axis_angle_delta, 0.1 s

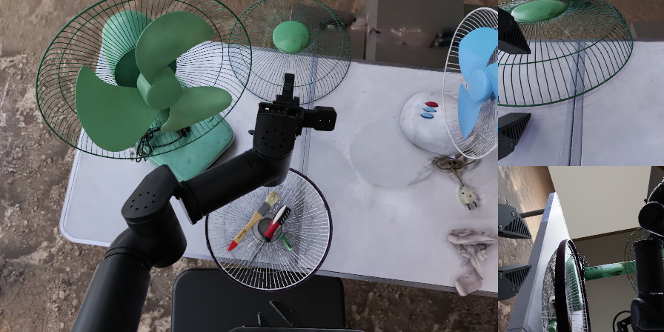R 67 -11 25, 73 68 -1, 67 -72 -17, 34. L 613 -57 30, 66 -8 -75, -75 8 -66, 75. Camera 198 37 993, 22 0 -98, 1 -100 0

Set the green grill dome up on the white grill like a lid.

right position: 0.0 0.0 0.0; rotation: -0.95 0.00 0.31 0.1; gripper: 3.4
left position: 0.4 0.1 0.0; rotation: 0.62 -0.03 -0.79 0.5; gripper: 7.6
